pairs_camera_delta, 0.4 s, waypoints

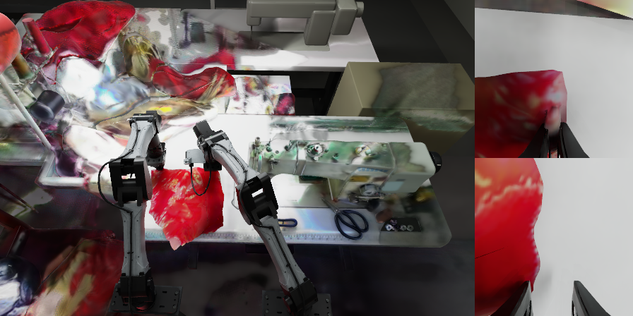R -100 20 1132, -11 28 95, -6 -96 28, 29. L -305 37 1130, -1 64 77, -6 -77 64, 9. Camera 984, 1 -56 -83

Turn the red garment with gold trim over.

R: position x=-4 y=+12 z=+16 rotation rx=-0.5 ry=-0.2 rz=-0.5 grip=+1 | L: position x=+0 y=+0 z=+0 grip=-9
